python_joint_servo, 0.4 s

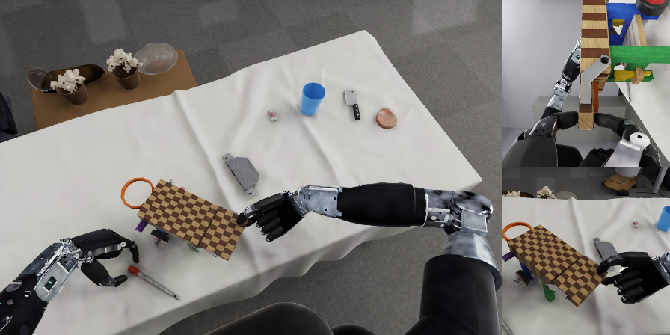R joints -48 -54 61 -103 -137 34 -20, 313 -66 119, -3 100 0, 1 0 -100, 15, tips 27 23 142, 16 60 140, 2 26 75, -14 30 76, -32 34 79. L joints -59 58 -73 -74 8 -28 -32, 340 190 15, -49 -39 -78, 62 -78 0, 32, tips -16 19 141, -5 75 137, 6 33 70, 22 35 69, 39 39 70. Camera 125 -7 764, 41 -18 -89, -39 -92 1
right.servo_j([-0.832, -0.935, 1.057, -1.805, -2.398, 0.590, -0.354])
right.gripper.move(0.015)
right.move_thumb(0.027, 0.023, 0.142)
right.move_index(0.016, 0.060, 0.140)
right.move_middle(0.002, 0.026, 0.075)
right.move_ring(-0.014, 0.030, 0.076)
right.move_little(-0.032, 0.034, 0.079)
left.servo_j([-1.025, 1.013, -1.281, -1.284, 0.140, -0.493, -0.559])
left.gripper.move(0.032)
left.move_thumb(-0.016, 0.019, 0.141)
left.move_index(-0.005, 0.075, 0.137)
left.move_middle(0.006, 0.033, 0.070)
left.move_ring(0.022, 0.035, 0.069)
left.move_little(0.039, 0.039, 0.070)

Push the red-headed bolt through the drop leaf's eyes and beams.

right.gripper.move(0.000)
right.move_thumb(0.027, 0.022, 0.142)
left.servo_j([-1.012, 1.004, -1.286, -1.281, 0.115, -0.492, -0.532])
left.gripper.move(0.029)
left.move_index(-0.005, 0.076, 0.137)
